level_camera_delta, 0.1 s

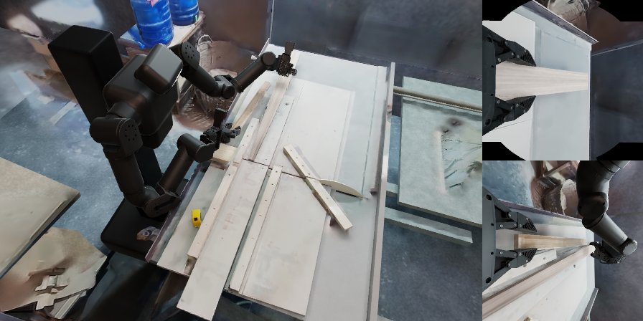R -25 1035 1004, 39 47 79, 90 -1 -44, 36. L 271 1062 1480, 24 69 68, 94 0 -33, 66. Camera 1112, 0 79 62, 100 0 0

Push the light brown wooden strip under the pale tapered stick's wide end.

R498520566501502501464 L499500501500500500460
